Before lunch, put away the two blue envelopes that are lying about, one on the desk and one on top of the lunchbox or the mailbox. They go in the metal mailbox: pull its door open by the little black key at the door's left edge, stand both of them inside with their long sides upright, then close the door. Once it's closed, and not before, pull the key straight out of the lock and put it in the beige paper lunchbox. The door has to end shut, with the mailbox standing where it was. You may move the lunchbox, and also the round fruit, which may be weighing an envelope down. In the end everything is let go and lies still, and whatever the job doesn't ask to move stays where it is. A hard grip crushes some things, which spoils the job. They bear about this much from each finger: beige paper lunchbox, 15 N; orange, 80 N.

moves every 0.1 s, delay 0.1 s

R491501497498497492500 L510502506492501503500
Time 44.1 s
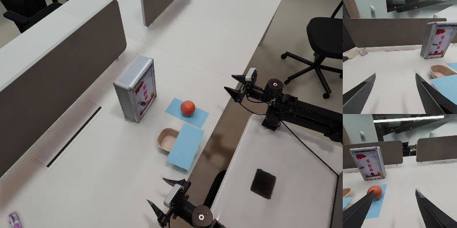C558 R566700420414503552552508585088 L489703298417510555556503583088

R482502493495494485500 L521504513483502506500
R473500489494491479500 L526504514476501510491
R469501488493490475500 L526503511473499512491
R467506488492490473500 L525503511473498513490
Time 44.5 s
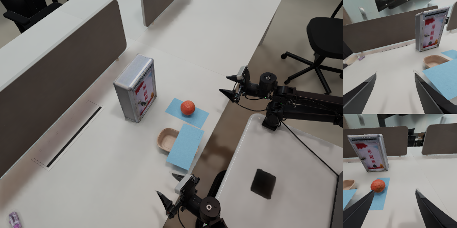C558 R556701416414530541544503590088 L500706306421518559561529573081

R468509487492490472500 L525502511473498513494
R467516485492489472500 L525501512475498513491
R466521484492489472500 L525501513476499512494
R466528484491489472500 L523506514476500512491
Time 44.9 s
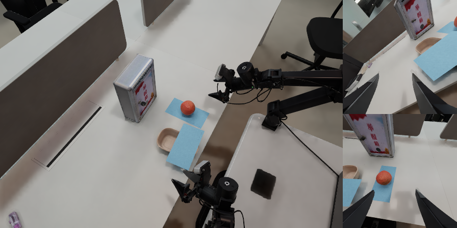C558 R541708411431568524530498595088 L513709314420528553556566550069

R465531483491489472500 L522510515475501511493
R470529485492490475500 L520516518473502511490
R476525486494491479500 L518519519472503511493
R489513491497495488500 L517522520471504511489
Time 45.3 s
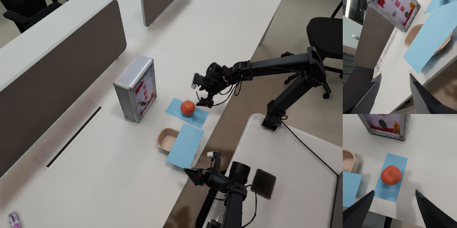C558 R530718406452587510519499598088 L521716323418536544548586518057

R498504495498497495500 L517525522469505510492
R501499498 L514522519472505509491
L512519516475505508494
L506510507485503506500
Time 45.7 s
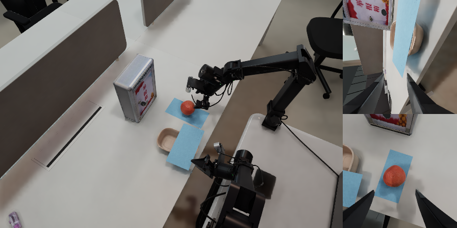C558 R529719405454588509517499599088 L527725331417543536541590486047

L501502500493502504500
L498498498498501502500
L498497499
L498497499
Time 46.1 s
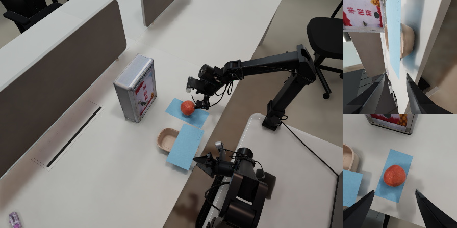C558 R529719405454588508517499599088 L527725331417543536540590482047

L498498498
L498498498
L499498499
hold
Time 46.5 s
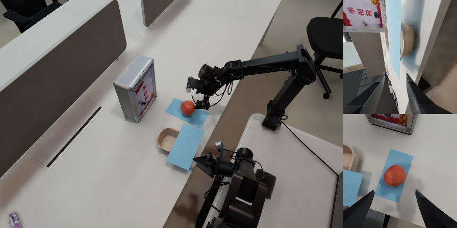C558 R529719405454589508517499599088 L527725330417543535539590481047

hold
hold
hold
hold
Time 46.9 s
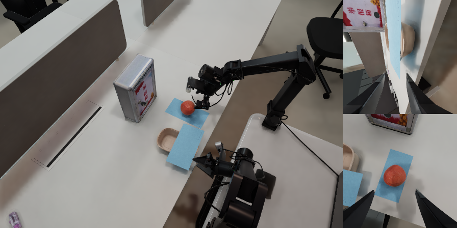C558 R529719405454589508517499599088 L527725330417543535539590481047

hold
hold
R493512499 L492502501500501501500
R486524498 L484505501500502500500
R482530500 L482507504
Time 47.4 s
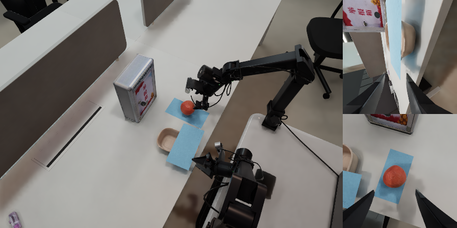C558 R527723404455589508516500599088 L524726330417542536538591481047

R482528501 L485508509
R483526502 L486510510
R484525502 L487510510
R490515501 L494508508499503498500
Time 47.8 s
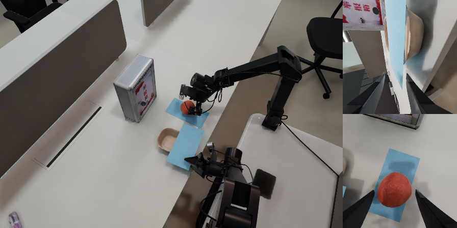C558 R521734405455589508516500599088 L517728332416541536537591482047

R496504500 L500505506499503498500
R498499500501501501476 L502495503499502498477
R499500500501501501476 L501487502499501498477
R500500500501501501488 L501481503500501499464
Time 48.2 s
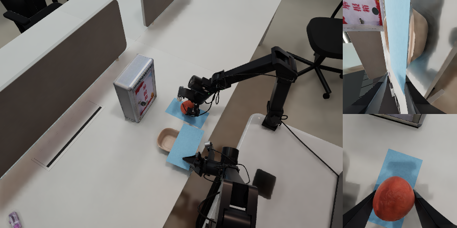C558 R520735405455589508516500599070 L516724333417541537537591482019

R500500500500501501494 L501482502499501499475
R500484501500501500495 L500490501499501499489
R501468502500501500495
R519468523500509501505 L500488498
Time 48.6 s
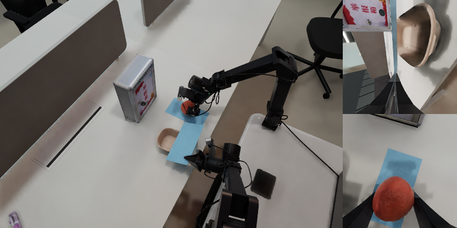C558 R521731405456590508517500599069 L516720333416541537536591482002

R536477544501517502500 L499474496
R551493558501524499500 L492469491510500496499
R553499559501524499500 L485472485518499494499
R549500556500523501500 L482479485525498492499
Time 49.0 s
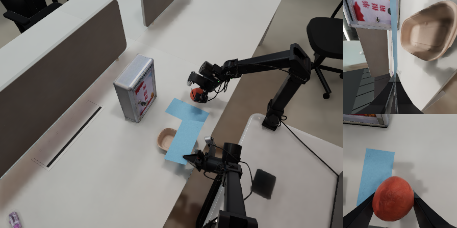C558 R540727427460589521546499589069 L511708328417537541540592498002

R547499555501522501500 L483484488528498492499
R532507539501516502500 L483487490530498492499
R519514525501510502500 L482485491531499492499
R505520510500503502500 L482485491531501490499
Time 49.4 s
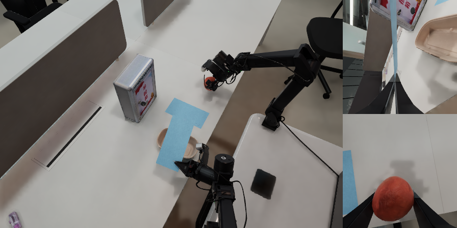C558 R553730440466589529563498578068 L504704321416529547545584530002

R498522505 L482486491531502489499
R496512503 L482490492530505486499
R495502503502500503500 L482492493529507485499
R498502500501500501520 L483493493528510484499
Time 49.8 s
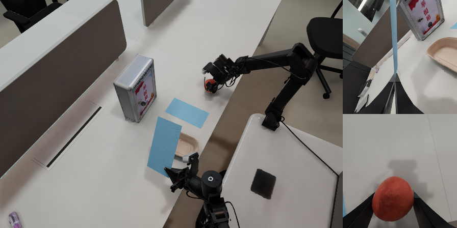C558 R552735441465589530563499577068 L495700314419521555555559559002

R499501500500500500520 L484494494528511484499
R505488495499500500511 L486495495528512483499
R510475491 L486493495529512484499
R508462485500498501496 L488490496528512486499
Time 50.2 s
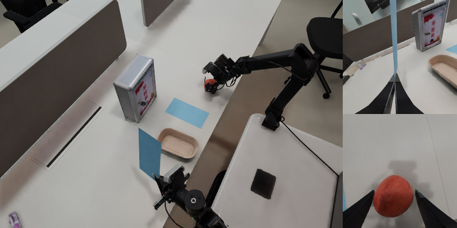C558 R554731440464588531563499577087 L485700308426517565567523571002

R504459480500497500495 L490488497525511489499
R479470471501493501476 L497488502516509495499
R457483465502490503478 L503489505508507500499
R444494465503489504469 L505492506503506502499
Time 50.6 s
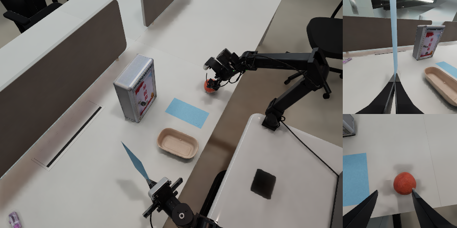C558 R546719429458587528555500584063 L482698306431511572572499569002

R440496469504490506479 L504494504501504502499
R438505473504492507472 L504494504501504503499
R437512475504494507481 L503495504501503503499
R438520479504497507476 L502495503501502503499
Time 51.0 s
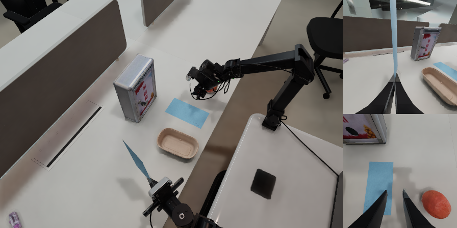C558 R522722417449583524543500590025 L482697306433509573574499568002

R439523481504498507485 L501498501
R449520485504499506483
R457516488503499506490
R475506495502500504500
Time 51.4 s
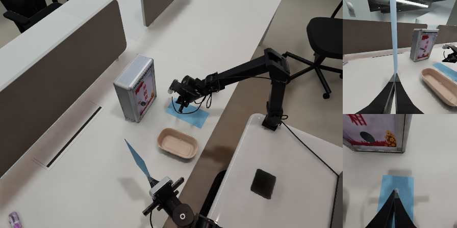C558 R503732409443579525539499592000 L482697307433508574574500567002

R490499500501501503500
R497496503
R498497503
R499497502
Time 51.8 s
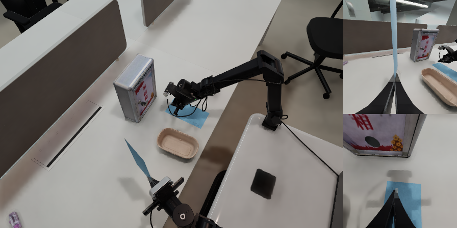C558 R500732408442578525539500592000 L482697307433508574574500567002

R500498502
R500498502
R500498501
hold
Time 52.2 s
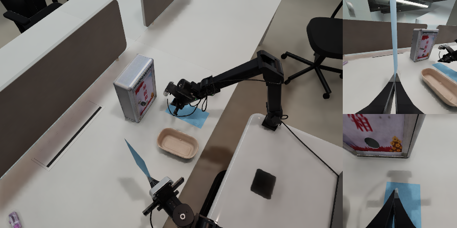C558 R500732409442577526540499592000 L482697307433508574574500567002

hold
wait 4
R492507505
R484514509
R480521510
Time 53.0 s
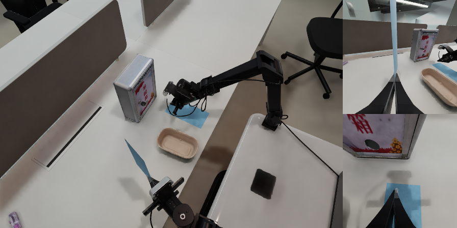C558 R497735411442577527541499591000 L482697307433508574574500567002

R480524510
R486524505
R493523500
R497514498
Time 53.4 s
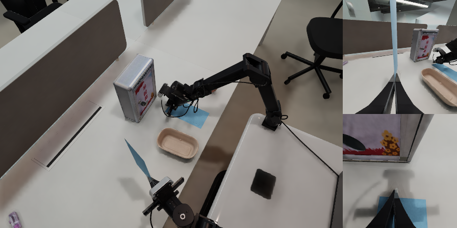C558 R492742414441576527541499591000 L482697307433508574574500567002

R499508498
R509507490500497498500
R518507483500495498500
R524508475499491497500
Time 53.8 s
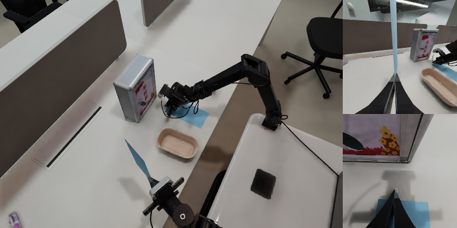C558 R494742412440575527540499592000 L482697307433508574574500567002

R524508471499489497500
R524508470499488497500
R524508468498487496500
R526509469498487496500
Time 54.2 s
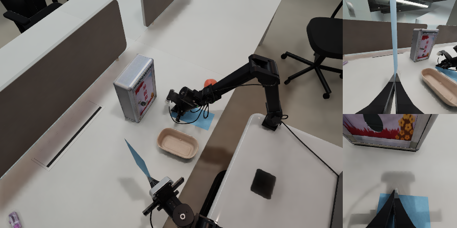C558 R502742403437575521529498596000 L482697307433508574574500567002

R527509470498487497500
R528509472498487497500
R529510472498486496500
R531510473499486496500
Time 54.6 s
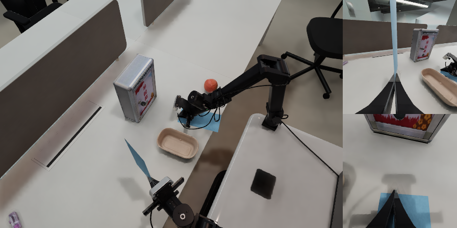C558 R511742395434574512516499599000 L482697307433508574574500567002

R532510473499486496500
R532511475499487495500
R531511477499488495500
R522511484498492495500
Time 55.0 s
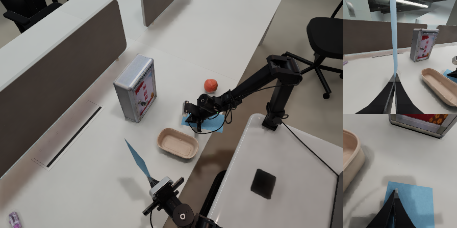C558 R521742387433574503502498600000 L482697307433508574574500567002

R513511491498495495500
R505498494498496495500
R501485495498496495500
R496483491499485497514
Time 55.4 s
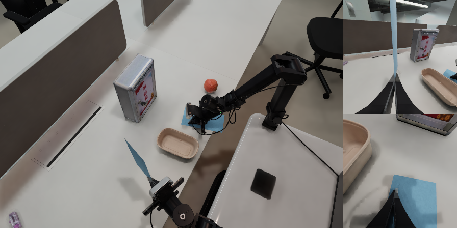C558 R522739386435576500499499600000 L482697307433508574574500567002

R493487486499474500511
R495498482499465500519
R495502479499462500512
R496504479498460500518
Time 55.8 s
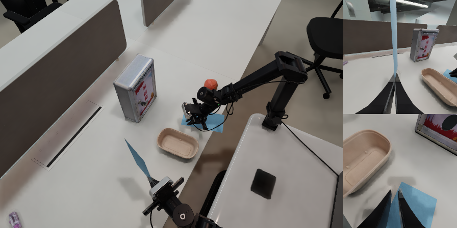C558 R519735381438575477464500593022 L482697307433508574574500567002

R497503479498460501513
R499503478498460501518
R500503478497460501513
R501503480497465501514
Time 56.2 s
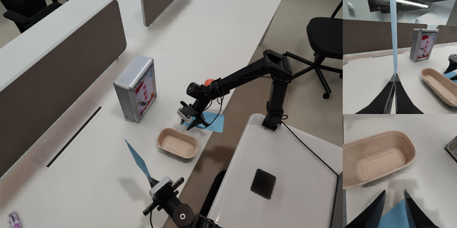C558 R515736375455574450425499567045 L482697307433508574574500567002

R504503483497470500509
R505502488497482500500
R506501492497491499500
R505500495497497499500
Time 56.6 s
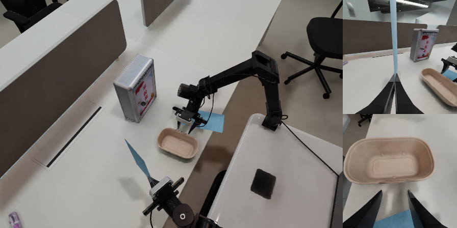C558 R515737372467573440411498546054 L482697307433508574574500567002

R504500495497498499500
R504500495496498498500
R503499495496498499500
R502500497
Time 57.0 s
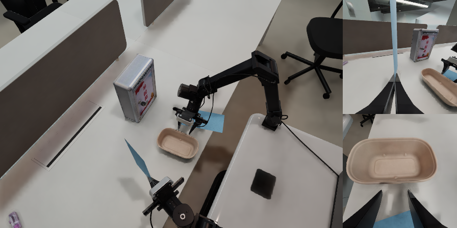C558 R516736371468572438411500545054 L482697307433508574574500567002

R501500498
hold
hold
hold
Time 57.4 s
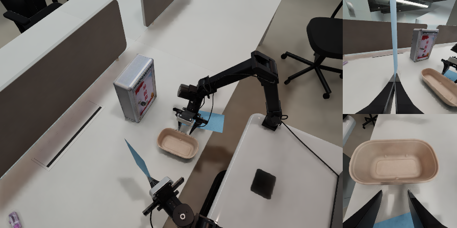C558 R516736371469572437411501545054 L482697307433508574574500567002

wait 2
R493503491500501500500
R485505481500502500500
R479504471
R476501468
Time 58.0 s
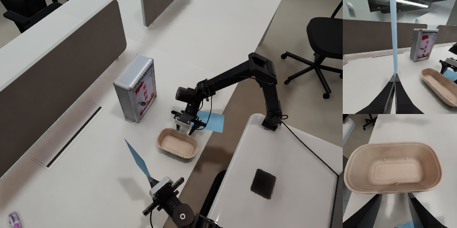C558 R513738364469571437411502545054 L482697307433508574574500567002

R475500468
R475501468
R475501468
R475501468
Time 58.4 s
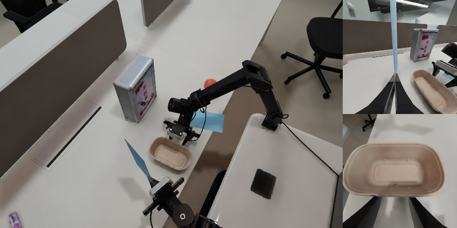C558 R504738351469571437411502545054 L482697307433508574574500567002

R476500468
R477500469
R485500482
R494500495
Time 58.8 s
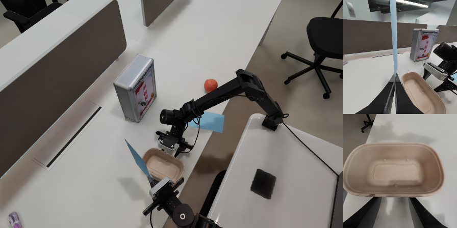C558 R497738338470571437411501545054 L482697307433508574574500567002

R503494514502502500494
R508487528502502500494
R512483544502512500485
R513483550501521501488
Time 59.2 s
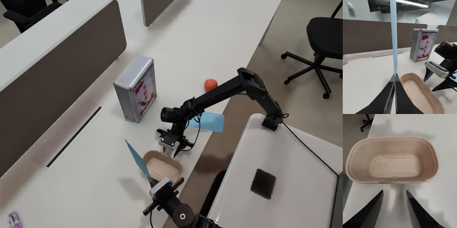C558 R501736348468573439413503550043 L482697307433508574574500567002

R508490549502531500485
R503494547503537500490
R502496546503540500485
R501496548502541501490
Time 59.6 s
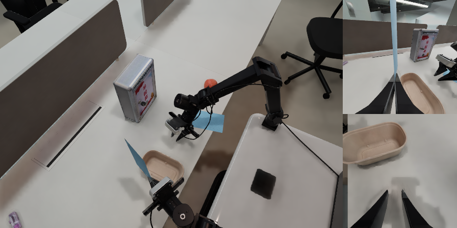C558 R505734365449576459441503580024 L482697307433508574574500567002

R501496549502542501486
R502496550502542500490
R503496548502540500491
R505498547502539501500
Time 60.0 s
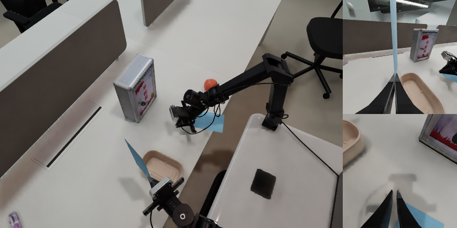C558 R507734382438578490486501599005 L482697307433508574574500567002

R505511537502527501495
R505522529502516502500
R502526517502507502500
R499523509502504502500
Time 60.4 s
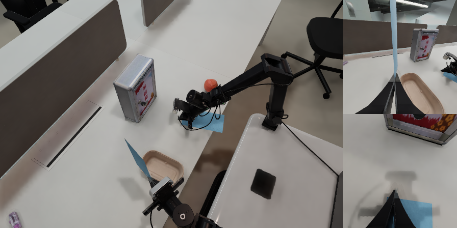C558 R510742392438579505509501600000 L482697307433508574574500567002

R496511506502503503500
R503510505502502499500
R507510504502502497500
R508510504502502496500
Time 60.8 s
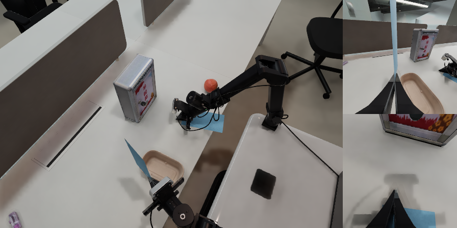C558 R507742392434575505509501600000 L482697307433508574574500567002

R508510504502502496500
R508511504502502496500
R508510504502502496500
R508510504502502496500
R508510504502502496500
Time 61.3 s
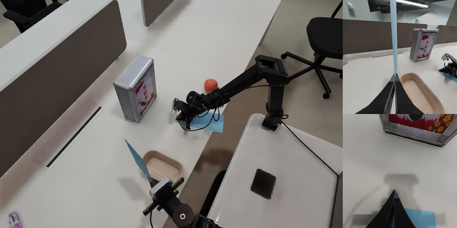C558 R507742392433574505509501600000 L482697307433508574574500567002

R508510504502502496500
R508510504502502496500
R508510504502502496500
R508510504502502496500
R517510502502502496500
R525510499502501496500
R530510494501498495500
R530511489501495494500
R530511486501493494500
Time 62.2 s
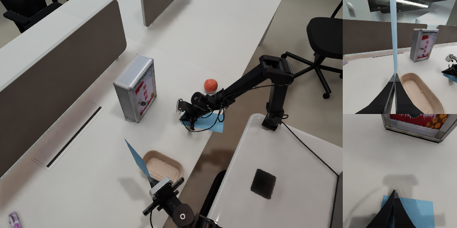C558 R513742391432574506508500600000 L482697307433508574574500567002

R530511484500492495500
R530511484500491495500
R530511484500491495500
R522511489499494494500
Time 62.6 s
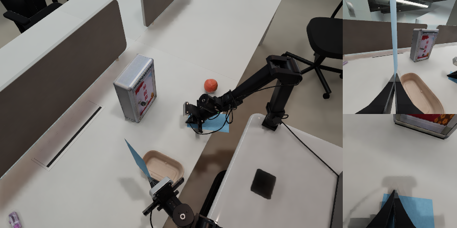C558 R521742386432573500498498600000 L482697307433508574574500567002

R515511493499497494500
R509498496499498494500
R505486496499498494500
R494473499496506500514
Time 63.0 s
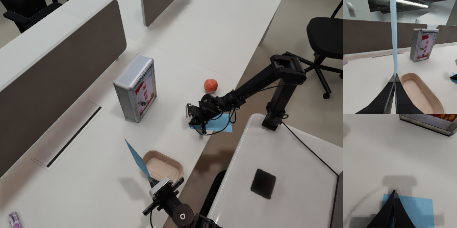C558 R524742385437578498496500600000 L482697307433508574574500567002

R480461502494514508508
R473460504492522512509
R472464506491526513500
R477470506491524513508
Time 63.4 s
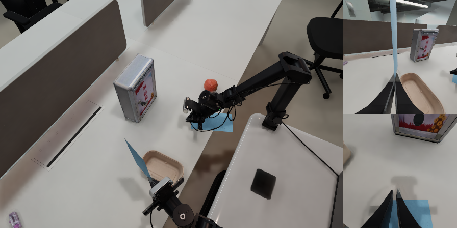C558 R517730385431572505517510598012 L482697307433508574574500567002

R479474506492521512505
R486482505496513508500
R491487504499506506500
R495491503500503504500
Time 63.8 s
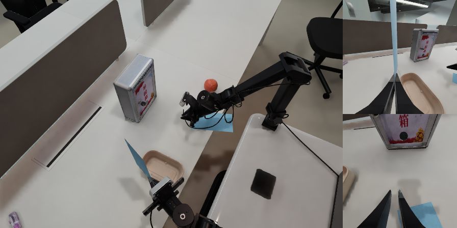C558 R513725386427568511531518593016 L482697307433508574574500567002

R495491503500502504500
R495491502501502504500
R495491502501502504500
R496493502501501503500
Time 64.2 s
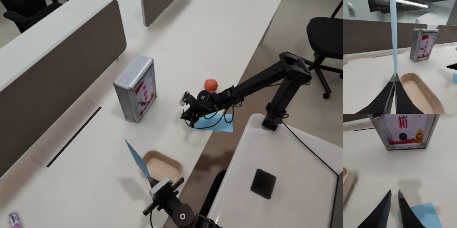C558 R512725386426566513532518593016 L482697307433508574574500567002

R497494501
R498496501
R499497501
R499499500
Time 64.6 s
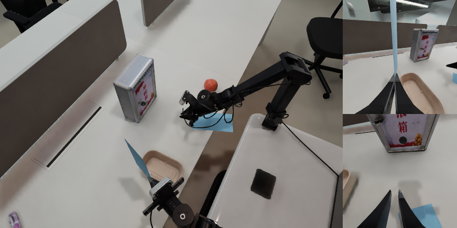C558 R511723387425565513532519593016 L482697307433508574574500567002

hold
hold
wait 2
R493496499496507505500
R487491497492513510500
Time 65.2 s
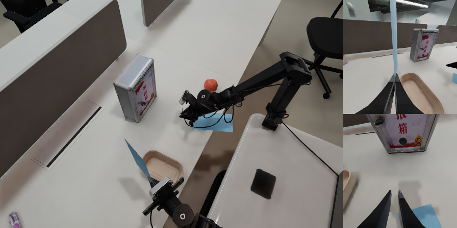C558 R511723387425564514534520592016 L482697307433508574574500567002

R479485495487519515509
R475482494484523518509
R473481495483525520510
R474481495483526520506
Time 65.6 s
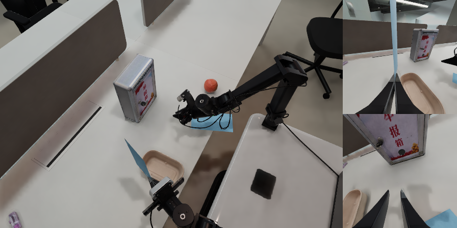C558 R500716384417549527551546572029 L482697307433508574574500567002

R475482496483526520508
R476483497484526521506
R478487499485526522505
R479490500486525523500
